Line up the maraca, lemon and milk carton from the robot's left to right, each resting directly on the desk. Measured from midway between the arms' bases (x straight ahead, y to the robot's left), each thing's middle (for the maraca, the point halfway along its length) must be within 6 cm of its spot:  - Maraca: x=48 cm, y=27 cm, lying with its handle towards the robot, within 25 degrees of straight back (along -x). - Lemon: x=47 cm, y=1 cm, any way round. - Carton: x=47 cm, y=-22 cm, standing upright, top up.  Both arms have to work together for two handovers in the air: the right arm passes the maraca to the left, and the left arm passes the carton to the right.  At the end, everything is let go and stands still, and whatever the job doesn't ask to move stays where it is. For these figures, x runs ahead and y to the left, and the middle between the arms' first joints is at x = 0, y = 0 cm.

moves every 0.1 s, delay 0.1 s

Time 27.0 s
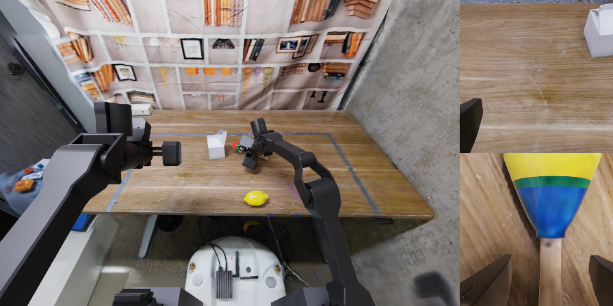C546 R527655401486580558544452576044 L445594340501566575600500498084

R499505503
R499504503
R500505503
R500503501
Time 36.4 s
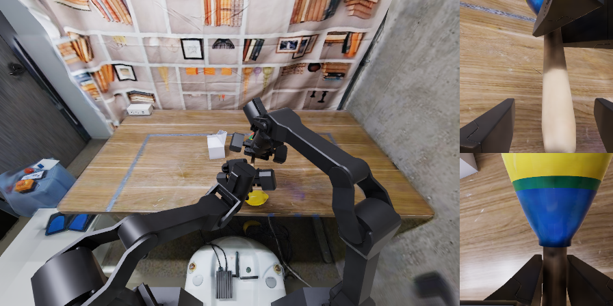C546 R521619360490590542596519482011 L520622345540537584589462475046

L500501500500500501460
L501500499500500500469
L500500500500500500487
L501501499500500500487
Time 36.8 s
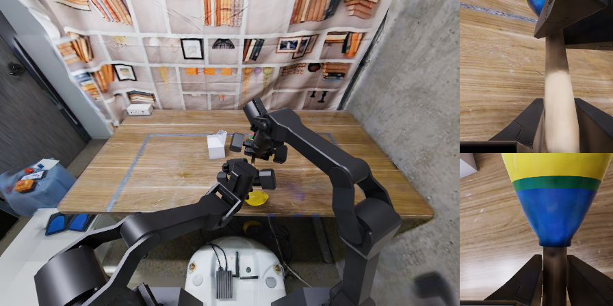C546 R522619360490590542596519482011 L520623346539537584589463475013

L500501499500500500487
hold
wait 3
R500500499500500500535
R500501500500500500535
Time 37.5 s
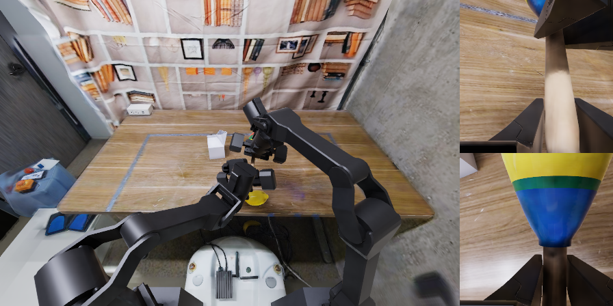C546 R521619360490590542597519482013 L520623346539536585589463475013

R500500500500500500530
R501501500500500500508
hold
hold
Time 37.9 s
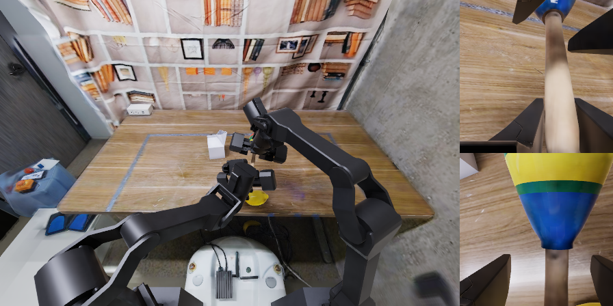C546 R521619360490590543596519482045 L520623345539537584589463475013

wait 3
R500498500
R500497500
R500492499
R500488498
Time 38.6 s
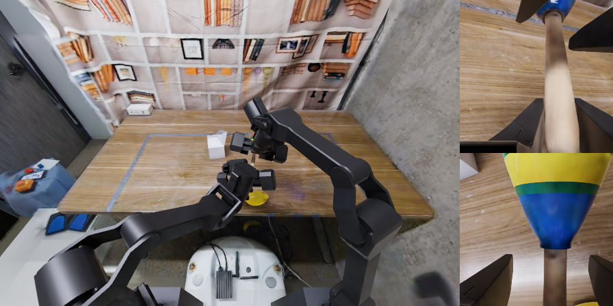C546 R522618360490590543596519482043 L520623345539537584589463475013

R501484499
R500490499
R500490499
R500489498
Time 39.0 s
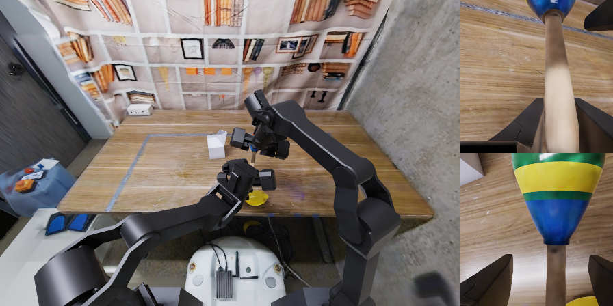C546 R522613360490590543596519482043 L520623345539537584589463475013

R501485499
R500491499
R500497500
hold
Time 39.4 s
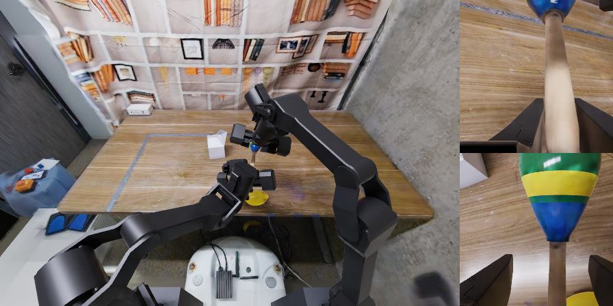C546 R522609359490590543596519482043 L520623345539537584589463475013

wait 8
L495502503500500501490
L481507510500498504490
L460513519500496507490
L440518525500494510490
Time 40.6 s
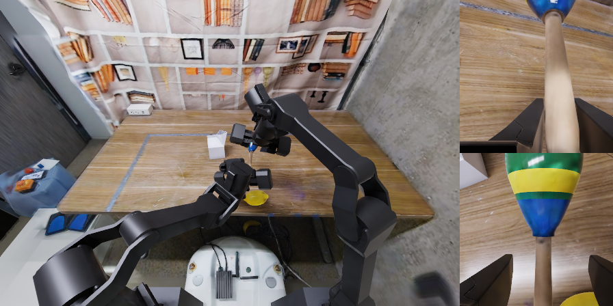C546 R522609360490590543596519482043 L515625348537538585591465476013

L425523524499493512490
L414526520498493514490
L408527513498492514490
L408526504497492513490
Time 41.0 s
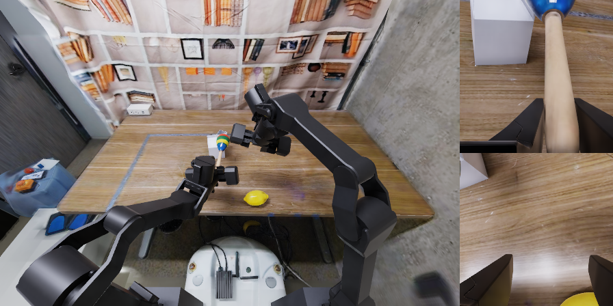C546 R522609360490590543596519482043 L479635358519545587598483487013

L414524496497493512490
L424521490497494510490
L438518486497495508490
L454513487498496506490
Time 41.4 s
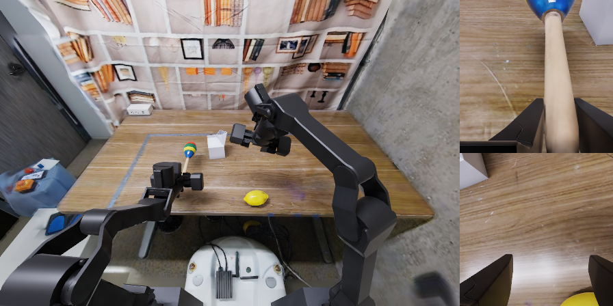C546 R522609360490590543596519482043 L451643356506550586600495496013

L473508491499498504490
L490502496
L498500499
hold
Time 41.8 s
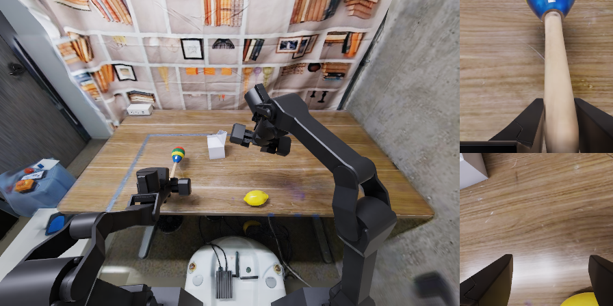C546 R522609360490590543596519482043 L441646353502551586600500498013

hold
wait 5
R500501499502499500540 L500502500
R499502498503497500540 L500504500
R499504497508495501529 L500509500
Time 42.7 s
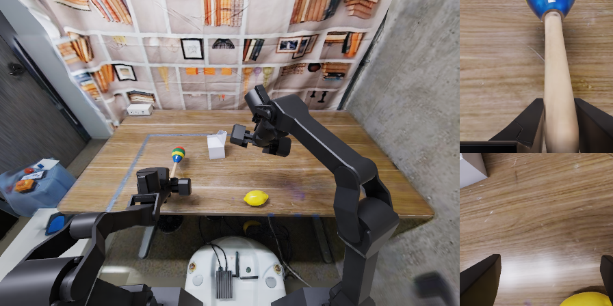C546 R522610359489589543597520483068 L441646353502551586600500498013

R499506497512493502508 L500513500
R498508496513492502500 L500515500
R498507496513491502500 L500516500
R499507495511492501500 L500513500
